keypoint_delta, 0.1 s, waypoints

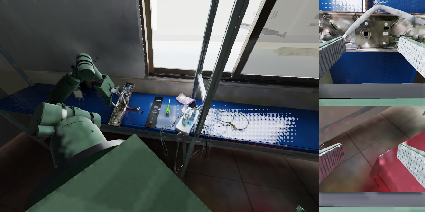R 732 763 62, 52 70 49, 68 1 -73, 85. L -303 462 615, 8 93 35, -18 36 -91, 84. Base. Head 46 40. Camera 575, -1 64 77, 100 1 0

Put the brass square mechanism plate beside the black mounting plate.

R500500500 L498500499496502496500499504 E500500
